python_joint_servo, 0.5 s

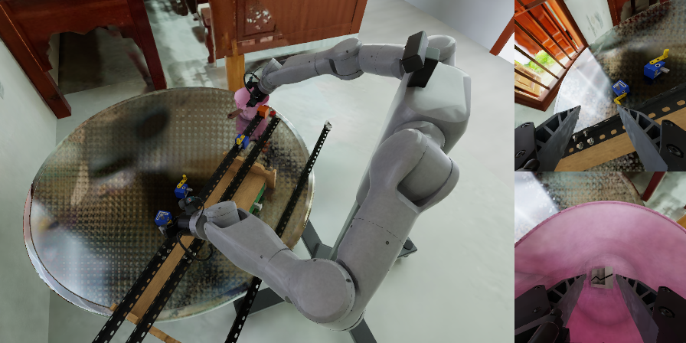R joints -26 -58 -3 -30 92 32 2, 625 -352 39, 50 0 -87, 0 -100 0, 46. L joints 61 -22 -36 -93 -52 23 15, 540 372 145, 81 6 -58, -25 -87 -43, 57. Camera 120 640 940, 26 -56 -78, -91 -42 0
right.servo_j([-0.459, -1.010, -0.057, -0.532, 1.611, 0.564, 0.034])
right.gripper.move(0.046)
left.servo_j([1.060, -0.383, -0.628, -1.628, -0.905, 0.409, 0.268])
left.gripper.move(0.057)

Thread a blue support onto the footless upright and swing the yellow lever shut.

left.servo_j([0.923, -0.707, -0.718, -1.398, -1.156, 0.710, 0.420])
left.gripper.move(0.058)
